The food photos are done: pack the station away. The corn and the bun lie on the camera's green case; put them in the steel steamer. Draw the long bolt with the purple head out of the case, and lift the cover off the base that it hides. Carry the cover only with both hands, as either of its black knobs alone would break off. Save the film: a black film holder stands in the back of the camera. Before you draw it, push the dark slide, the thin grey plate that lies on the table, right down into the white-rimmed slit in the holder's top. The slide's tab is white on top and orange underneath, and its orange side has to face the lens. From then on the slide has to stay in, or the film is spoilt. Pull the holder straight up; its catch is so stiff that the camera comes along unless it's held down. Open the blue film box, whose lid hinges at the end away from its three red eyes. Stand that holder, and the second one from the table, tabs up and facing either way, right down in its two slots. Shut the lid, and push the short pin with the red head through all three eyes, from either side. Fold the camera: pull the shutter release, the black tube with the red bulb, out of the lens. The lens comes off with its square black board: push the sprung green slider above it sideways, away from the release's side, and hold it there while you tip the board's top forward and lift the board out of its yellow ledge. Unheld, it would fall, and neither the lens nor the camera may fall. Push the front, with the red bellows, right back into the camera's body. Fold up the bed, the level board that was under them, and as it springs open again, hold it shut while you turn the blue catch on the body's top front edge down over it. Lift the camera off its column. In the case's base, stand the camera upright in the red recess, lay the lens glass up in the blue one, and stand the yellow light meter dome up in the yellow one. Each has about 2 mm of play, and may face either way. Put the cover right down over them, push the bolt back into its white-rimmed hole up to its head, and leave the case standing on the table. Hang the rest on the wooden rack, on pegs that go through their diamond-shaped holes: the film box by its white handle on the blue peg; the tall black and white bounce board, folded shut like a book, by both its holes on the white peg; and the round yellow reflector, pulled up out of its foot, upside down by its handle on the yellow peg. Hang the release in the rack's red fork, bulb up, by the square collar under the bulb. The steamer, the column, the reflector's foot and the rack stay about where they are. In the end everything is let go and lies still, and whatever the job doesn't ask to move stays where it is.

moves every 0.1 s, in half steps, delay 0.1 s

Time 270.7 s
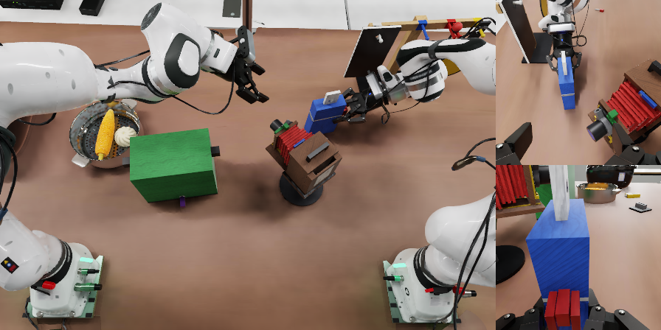C565 R575754411413544480477498597044e653636342 L516691394570571505507500400089e390608312

R508508500498496494490
R508508500
R508508498
R508506498
R508506498
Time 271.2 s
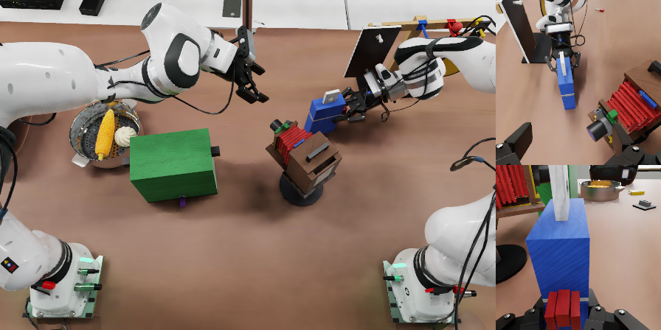C565 R574754411414546477475500597044e652637343 L516691394570571505507500400089e390608312

R508506498
R506504498502500500490 L528512507500498500460
R502502498 L554522516500494498460
R500498498502502502490 L581534524502490498460
L573534528502490498468
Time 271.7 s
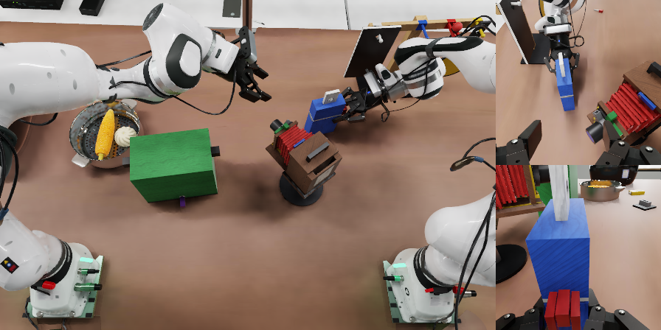C565 R574754411414546477475500597044e652637343 L518691393571571505507500400064e391609313

L583542532500488498483
L589544538500486498493
L599544541502484496500
L579536536502486498500
R500498498502502502529 L583538536502486500500
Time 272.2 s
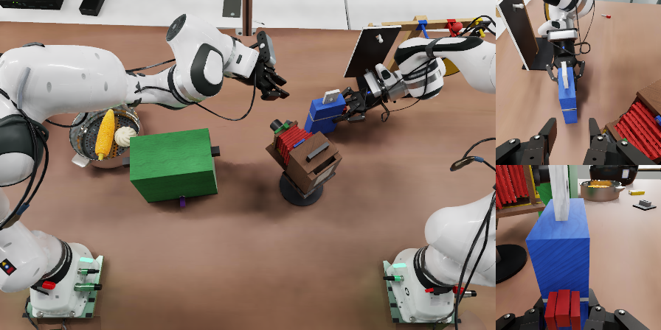C565 R574754411414546477475500597044e652637343 L530697396572569508512499401040e399615319

R500498498502502502529 L587538538502486500500
R500498498502502502529 L595540541504484498500
R498496496500502502522 L577534538504486498500
R494492494500502502509 L581542538504488500500
R490490496 L583546540504488500500
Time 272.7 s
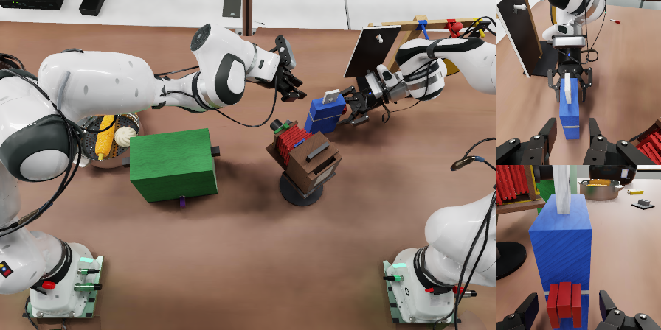C565 R576755411414546478475499597073e653637343 L543702400573567512518498402040e408623324

R490490498 L591548541504486500500
R516478506 L597558541506488498500
R544468511 L601566539506490498500
R548468511 L581554534506492500500
R564458512 L557538530506492500500
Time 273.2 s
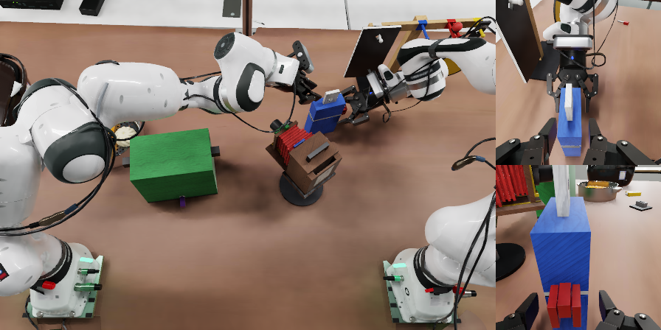C565 R577754412413545480477498597072e654636342 L556710403573567514521497402040e418634327

R574452514 L537518525506494500500
R588454510494498496470 L522506517506494500500
R600460505492500490470 L514502514506494502500
R582472498490500488471 L512506510506494502500
R584484486483506480487 L510508508504494502500
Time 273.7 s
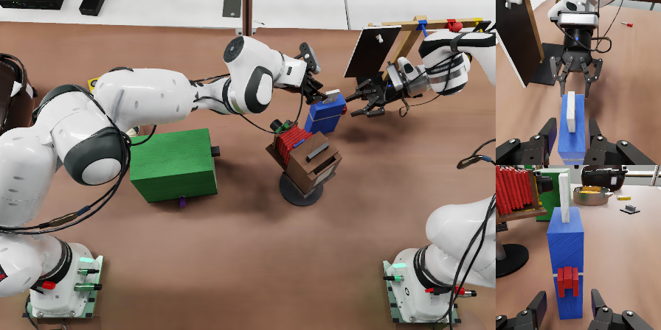C565 R590747415412544483480498598049e657633338 L560713406573566516522498403040e422640329

R585492474477512475500 L512510506504496502500
R573498468477512475500 L510510506
R581498458475514471500 L506506506
R589500453473518467500 L502502506
R577502460477516471500
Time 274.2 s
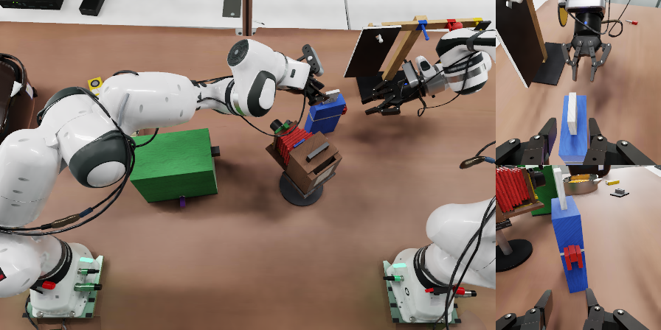C565 R603746414415551487491509599042e657628333 L562714407572567518524500403040e424642329

R583502458477518469500
R589504455475522467500
R575504460477518471500
R577500460477518471500 L498500496
R577500462479518473500 L498500496
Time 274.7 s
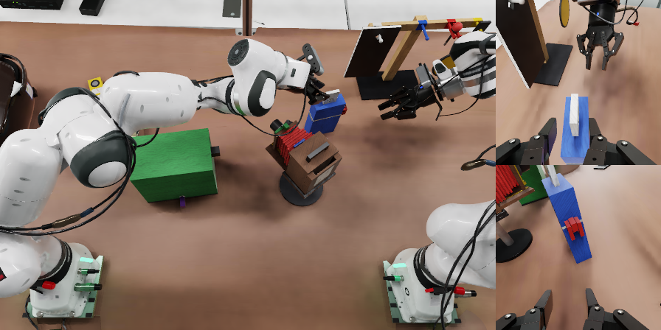C565 R617747409421561492507522597042e655622327 L562714407572566519524501403040e424642329

R575500464479520473500 L498500496
R557498470483514478500 L498500496
R551498473485512480500 L498500496
R545498475487510482500 L498500496
R543500477487510482500 L498500496
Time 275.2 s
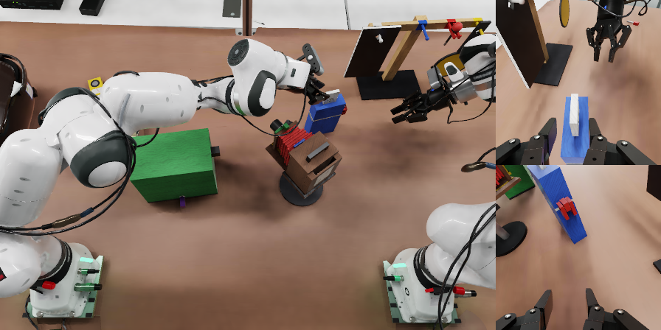C565 R626747406427568496521528594042e653618323 L562714407572566519524501403040e424642329

R541498477488508484500 L498500496
R539496477490506484500 L498500498
R537496479490506484500 L498500496
R535496481490506486500 L498500496
R533494481490506486500 L498500496
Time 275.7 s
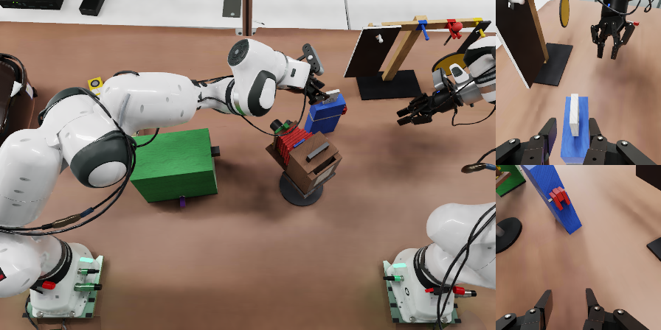C565 R631748404430571497528531591042e652617321 L562714407572566519524501403040e424642329

R531494481492504486500 L498500496
R526494483492502488500 L498500496
R522494483494500490500 L498500498
R518494485494500490500
R518496485494500490500
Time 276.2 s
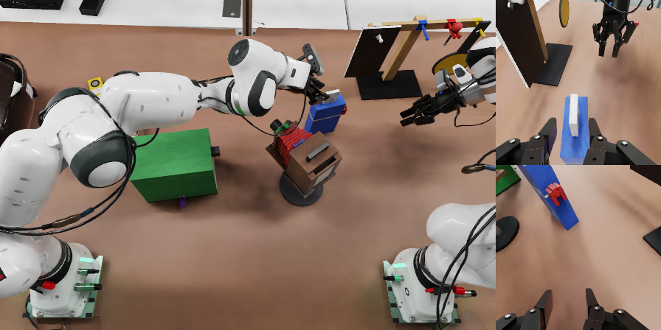C565 R633748403431573498531532590042e651616320 L562714407572566519524501403040e424642329

R518494487494500490500
R516494488494498492500
R512494492496498494500
R506494494
R500496494
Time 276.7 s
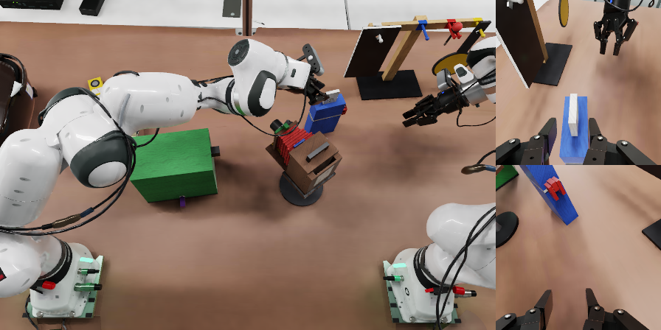C565 R636747402434575497532532589042e651615319 L562714407572567518524500403040e424642329

R498498496
R496500496
hold
hold
hold
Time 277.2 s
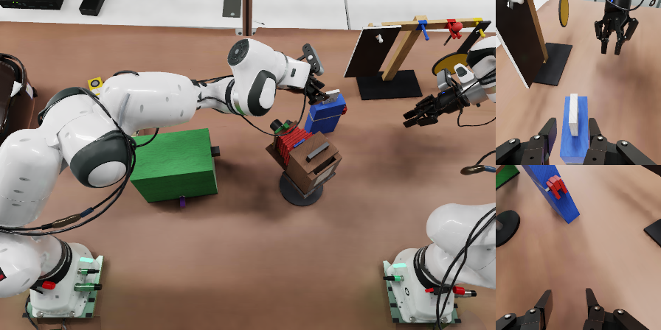C565 R636747401434575496532533589042e650615318 L562714407572567518524500403040e424642329

R530502493494512492500
R558504484490524484500
R560504484490524484500
R569504480491528480500
R577504476491532478500
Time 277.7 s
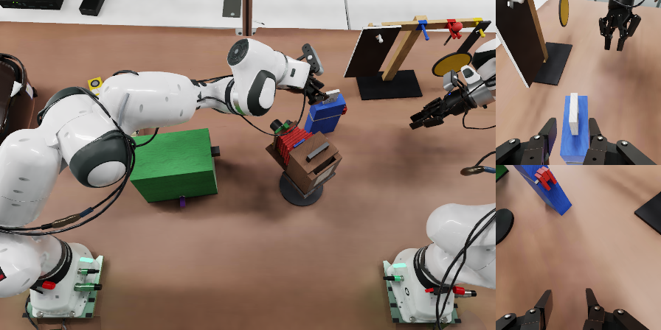C565 R642748399438578498542536584042e650614317 L561714407572567518524500403040e424642329

R563504480493528480500
R569504476491530480500
R577506476491534480500
R565506480493528482500
R573506476493532482500
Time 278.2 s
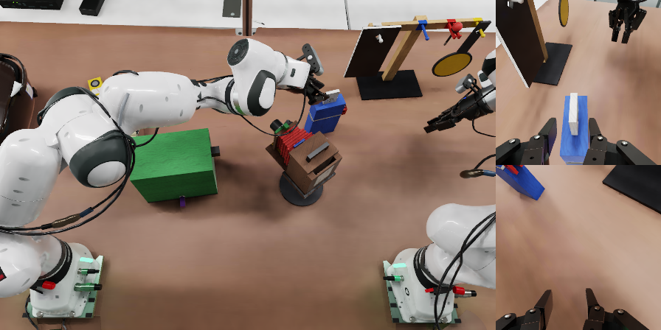C565 R656748395447585503561535571042e648611312 L562714407572567518524500403040e424642329

R579506474493536480500
R567506478495530482500
R573504476495532482500
R579504474495536482500
R567504478496530484500
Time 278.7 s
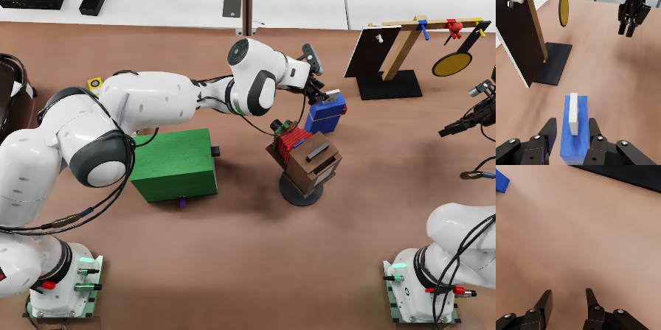C565 R669749391458590508577531555042e647610309 L562714407572567518524500403040e424642329

R573504474498532484500
R579506474497536482500
R567504478498530484500
R573504474498534484500
R581504474500538484500
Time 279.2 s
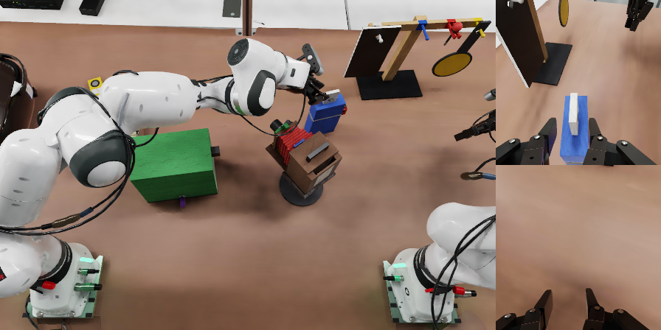C565 R682750387468594513590525537042e647609306 L562714407572567518524500403040e424642329

R569504476500532486500
R573504472500534486500
R581504472502538484500
R567504476502530486500
R573504474502532486500
